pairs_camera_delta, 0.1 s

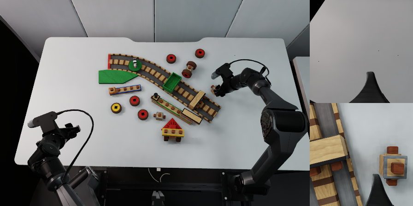R 311 -69 984, -21 11 97, 80 -55 24, 47. L -345 101 772, -23 -18 96, 91 -38 15, 53. Camera 954, 0 -37 -93

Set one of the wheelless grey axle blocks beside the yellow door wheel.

R: position x=+0 y=-5 z=+6 rotation rx=+1.3 ry=+0.8 rz=+0.2 grip=-1 | L: position x=+0 y=+0 z=+0 rotation rx=+0.1 ry=+0.0 rz=+0.0 grip=+1
